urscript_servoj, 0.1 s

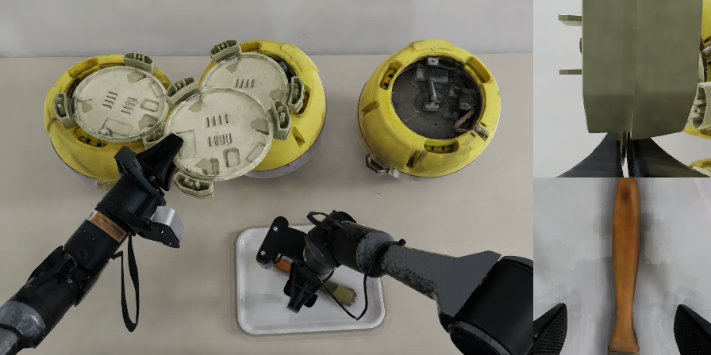R joints 48 104 -53 7 37 -22, 207 -50 28, 2 11 -99, 90 -44 -3, 74. L joints -14 68 -23 27 -45 69, 324 148 290, 85 -52 0, 0 1 -100, 4. Camera -3 -11 863, 44 4 -90, 2 -100 -4
servoj([0.8372, 1.8138, -0.9234, 0.1239, 0.6457, -0.3780]) # right
rq_move(66) # right
servoj([-0.2448, 1.1881, -0.4035, 0.4758, -0.7837, 1.2042]) # left
rq_move(245) # left

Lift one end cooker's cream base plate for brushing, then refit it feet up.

servoj([0.8372, 1.8084, -0.9267, 0.1225, 0.6543, -0.3764]) # right
rq_move(41) # right
rq_move(255) # left
